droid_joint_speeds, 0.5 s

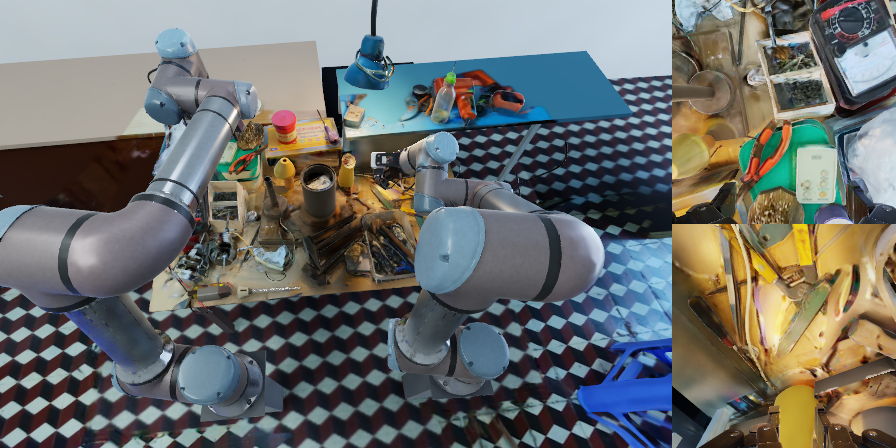R joints 79 -84 127 -155 -65 -63, 555 -155 140, 43 36 -83, -80 57 -17, 31. L joints 79 -76 84 -105 -90 4, 637 305 269, 12 -3 -99, 26 97 0, 87. Camera -118 30 1006, 50 -3 -86, -8 -100 -1

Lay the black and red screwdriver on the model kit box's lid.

[-0.14, 0.09, -0.04, 0.10, 0.12, -0.24, 0.65, 0.00, 0.00, 0.00, 0.00, 0.00, 0.00, 0.00]
